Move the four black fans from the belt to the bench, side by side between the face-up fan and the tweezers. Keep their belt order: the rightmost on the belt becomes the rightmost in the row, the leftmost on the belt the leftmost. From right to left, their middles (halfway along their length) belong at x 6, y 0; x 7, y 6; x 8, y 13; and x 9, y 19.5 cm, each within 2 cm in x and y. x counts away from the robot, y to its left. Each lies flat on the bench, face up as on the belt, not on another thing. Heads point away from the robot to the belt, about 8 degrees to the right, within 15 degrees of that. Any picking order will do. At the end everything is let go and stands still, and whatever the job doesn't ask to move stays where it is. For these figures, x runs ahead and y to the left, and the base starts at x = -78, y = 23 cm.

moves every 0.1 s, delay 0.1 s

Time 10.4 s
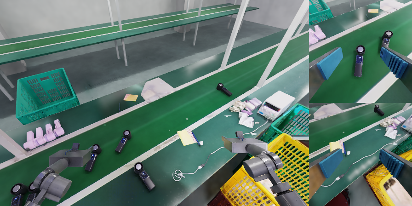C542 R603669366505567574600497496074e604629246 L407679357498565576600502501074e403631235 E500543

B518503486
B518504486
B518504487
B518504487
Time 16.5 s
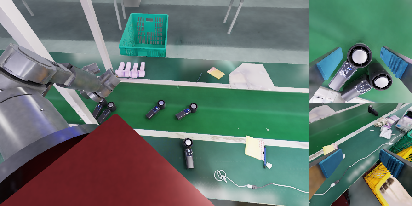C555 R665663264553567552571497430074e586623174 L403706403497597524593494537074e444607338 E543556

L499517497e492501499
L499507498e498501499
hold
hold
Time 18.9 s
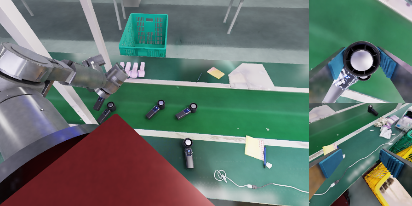C555 R665663264553567552571497430074e586623174 L411694408496597525593494537054e452604340 E543556

L491497497499498504490e498506494
L487496495499499507490e497509491
L485495494498498509490e496511488
L486492495498498510490e495512486
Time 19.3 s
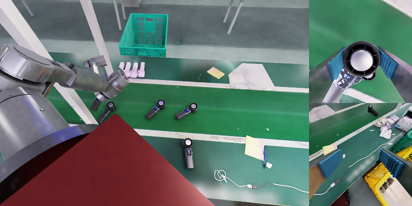C555 R665663264553567552571497430074e586623174 L407693407488597523592502540054e452607336 E543556

L489491496499499511490e495514483
L494491496500498511490e494515480
L501491495501499511490e493516478
L509491495502500510490e493516476
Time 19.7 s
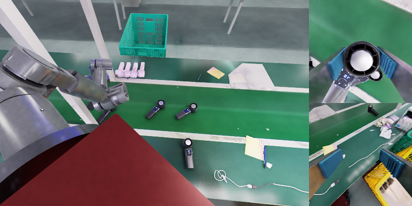C555 R665663264553567552571497430074e586623174 L403689405472594522588517544054e449613329 E543556

L518494493503500509490e493515475
L528498490504500507490e492515473
L537501486504501505490e492514471
L544504480504501503490e492512470
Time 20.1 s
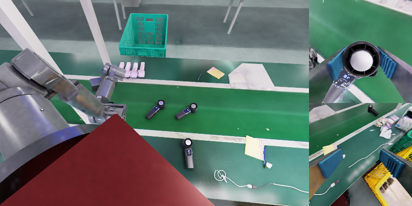C555 R665663264553567552571497430074e586623174 L413687402461588526585524546054e446619318 E543556

L551507473505501500490e492511469
L556511465504502497490e493510467
L557513457503501495490e493508468
L558512451502500493490e493506469
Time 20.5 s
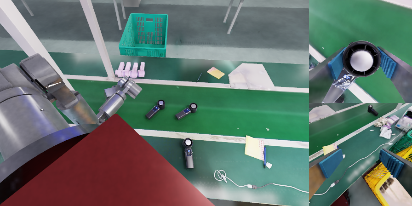C555 R665663264553567552571497430074e586623174 L436690389463587532586519548054e443624304 E543556

L556510446500499492490e494504470
L553508442499498491490e495503470
L549506441499498489490e495502470
L544503442498497489490e494500472
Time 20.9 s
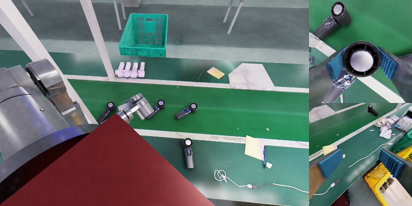C555 R665663264553567552571497430074e586623174 L460694366474591532586507551054e441626292 E543556

L538501444496496491490e496499476
L533499450496496491490e498499479
L527497457497496492490e497498481
L520496465497497494490e497498485
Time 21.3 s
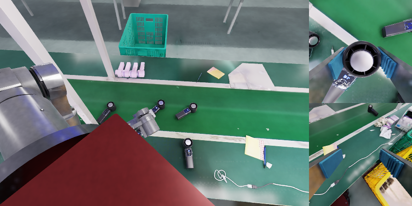C555 R665663264553567552571497430074e586623174 L476694343485595526583497556054e439626282 E543556

L514497475498498495490e498499490
L508498486499498497490e499499494
L503499495e501500498
hold
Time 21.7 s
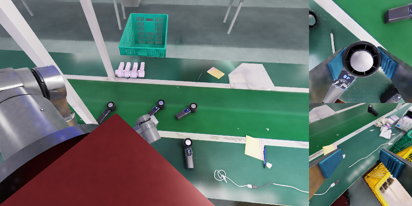C555 R665663264553567552571497430074e586623174 L481693333490597523581494559054e438625277 E543556

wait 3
L501505500e500500501
L502519501e499501503
L502534502e498501505
L499542500e498501506
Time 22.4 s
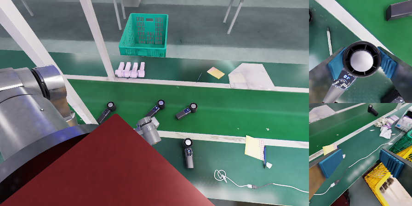C555 R665663264553567552571497430074e586623174 L482699333490597523580494559054e438625278 E543556

L497539498e498501506
L497525498e499501505
L498509500e501500503
L497505500
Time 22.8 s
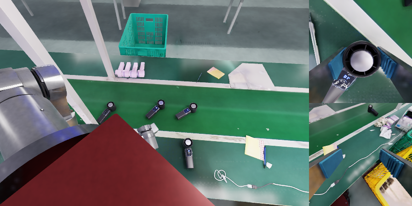C555 R665663264553567552571497430074e586623174 L481712333490597523581494559054e437626280 E543556

hold
hold
hold
hold
L500500500500499501520
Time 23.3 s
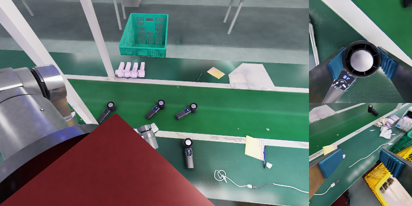C555 R665663264553567552571497430074e586623174 L481712333490597523581494559054e437626280 E543556

L500500500500499501520
L500500500500500500507
hold
hold
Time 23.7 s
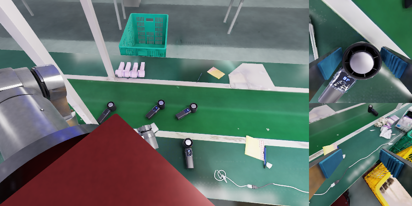C555 R665663264553567552571497430074e586623174 L481712333490597523580494559073e437626280 E543556

hold
L500492500
L500484500
L500468500e492502507
L500454499e491502510
L500473500
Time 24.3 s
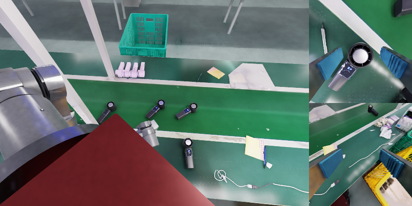C555 R665663264553567552571497430074e586623174 L481702333489597523580494560073e436626281 E543556

L500495500
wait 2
L499500501e500500501
L497501504500502501500e500500502
L493502507500503503500e500500503
